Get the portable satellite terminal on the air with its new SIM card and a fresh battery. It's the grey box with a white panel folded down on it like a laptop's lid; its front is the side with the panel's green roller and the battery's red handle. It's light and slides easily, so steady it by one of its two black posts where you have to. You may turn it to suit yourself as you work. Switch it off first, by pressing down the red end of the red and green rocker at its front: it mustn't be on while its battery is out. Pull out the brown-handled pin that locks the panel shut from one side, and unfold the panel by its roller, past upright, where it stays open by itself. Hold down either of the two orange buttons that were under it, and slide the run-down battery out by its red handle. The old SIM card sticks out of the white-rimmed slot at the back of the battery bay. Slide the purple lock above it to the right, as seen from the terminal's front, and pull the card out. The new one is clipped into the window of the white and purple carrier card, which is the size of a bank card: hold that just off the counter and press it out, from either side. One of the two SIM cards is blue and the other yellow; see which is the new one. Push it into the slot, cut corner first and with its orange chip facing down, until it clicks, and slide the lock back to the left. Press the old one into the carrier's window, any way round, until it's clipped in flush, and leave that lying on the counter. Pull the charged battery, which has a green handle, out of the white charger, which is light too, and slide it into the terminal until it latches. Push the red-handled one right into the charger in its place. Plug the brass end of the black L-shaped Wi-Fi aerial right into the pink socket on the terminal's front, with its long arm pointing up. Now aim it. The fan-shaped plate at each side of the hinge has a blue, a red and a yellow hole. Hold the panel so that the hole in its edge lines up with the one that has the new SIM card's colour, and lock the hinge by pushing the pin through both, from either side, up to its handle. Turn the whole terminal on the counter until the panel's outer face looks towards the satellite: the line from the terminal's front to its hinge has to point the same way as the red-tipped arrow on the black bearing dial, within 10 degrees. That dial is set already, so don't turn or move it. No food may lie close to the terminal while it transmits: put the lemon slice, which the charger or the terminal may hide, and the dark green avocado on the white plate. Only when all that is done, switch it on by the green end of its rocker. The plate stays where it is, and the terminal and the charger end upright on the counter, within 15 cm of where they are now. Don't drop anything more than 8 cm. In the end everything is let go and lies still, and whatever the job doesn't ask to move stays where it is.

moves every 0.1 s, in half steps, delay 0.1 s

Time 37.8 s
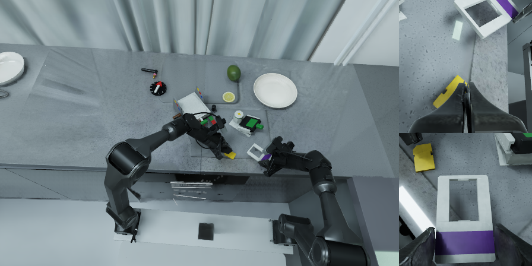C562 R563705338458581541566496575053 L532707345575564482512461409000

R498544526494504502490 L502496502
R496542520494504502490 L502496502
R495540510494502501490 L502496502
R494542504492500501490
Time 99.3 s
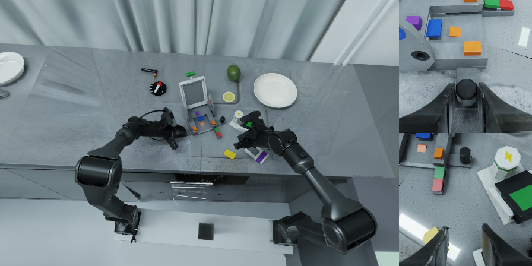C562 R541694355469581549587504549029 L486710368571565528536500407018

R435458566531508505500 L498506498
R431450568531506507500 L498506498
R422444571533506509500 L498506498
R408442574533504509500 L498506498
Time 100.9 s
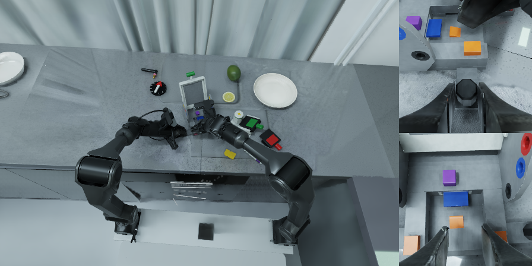C562 R508708377483582555594498533029 L486710368571565528536500407018

R461434539531490513500 L498506498
R463430537531490515500 L498506498
R463426535531488515500 L498506498
R463424537531488515500 L498506498
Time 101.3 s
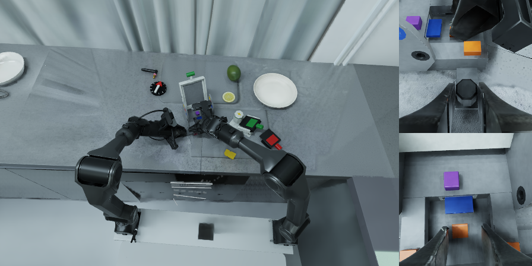C562 R506712378484582555595498531029 L486710368571565528536500407018

R463424537531488513500 L498506498
R463422535531488513500 L498506498
R466418531531488513500 L498506498
R470418529531486513500 L498506498
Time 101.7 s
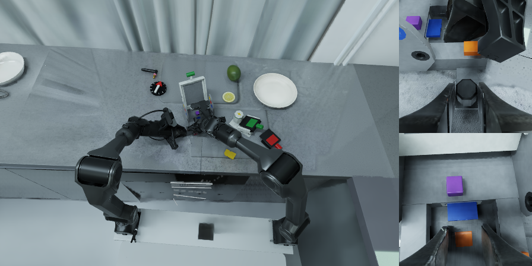C562 R504713380484581556595498531029 L486710368571565528536500407018

R472418526531486513500 L498506498
R472418526529486514500 L498506498
R474418524529488512500 L498506498
R474418524529488512500 L498506498
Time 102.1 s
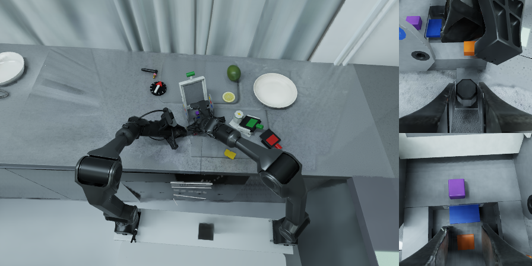C562 R504713380483581557595498531029 L486710368571565528536500407018

R476424522527488512500 L498506498
R479436518521490510500 L498506498
R485456511515494507500 L498506498
R493478507506496503500 L498506498
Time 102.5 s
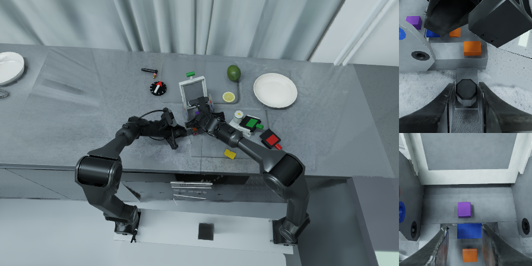C562 R501706383478574564594498535029 L486710368571565528536500407018

R496494502 L498506498
L498506498
L498506498
L498506498
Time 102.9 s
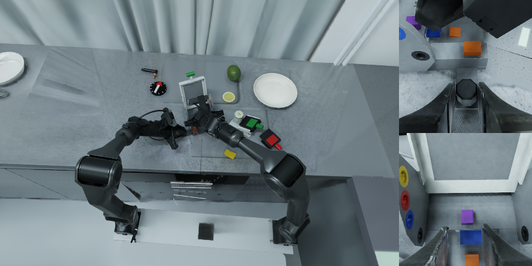C562 R501704384476572565593499536029 L486710368571565528536500407018

L498506498
R499508506 L498506498
R497514512 L498506498
R498520518 L498506498
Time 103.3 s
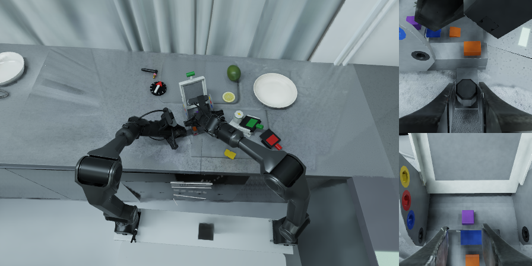C562 R500704384476572565593499536029 L486710368571565528536500407018

R498528522498502500500 L498506498
R498534522 L498506498
R498534522 L498506498
R507526517 L498506498
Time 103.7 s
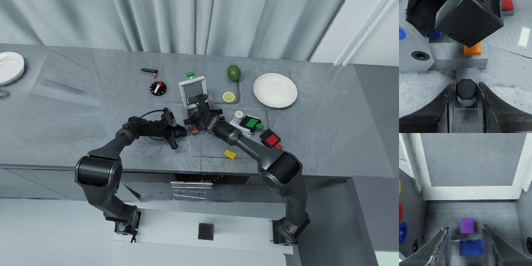C562 R500706387475572565593499536029 L486710368571565528536500407018

R519518516 L498506498
R527510514 L498506498
R531512511 L498506498
R531510507 L498506498
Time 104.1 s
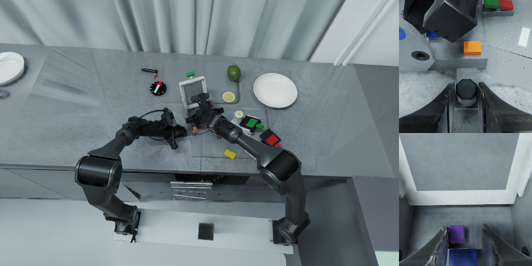C562 R502708390475572565593499536029 L486710368571565528536500407018

R533508507 L498506498
R527508506 L498506498
R520508502 L498506498
R510504495 L498506498
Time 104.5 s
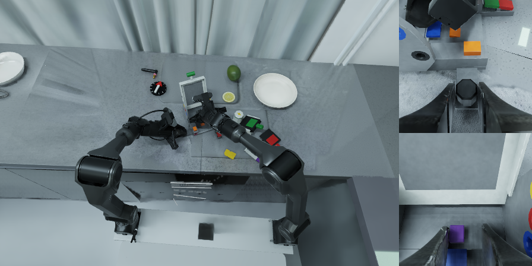C562 R504708390474572565593500537029 L487710368571564527536500407018

R501504488498506498500 L498506498
R498502480496506498505 L496506498
R496502474498504498505 L498504498
R496502474 L498506498
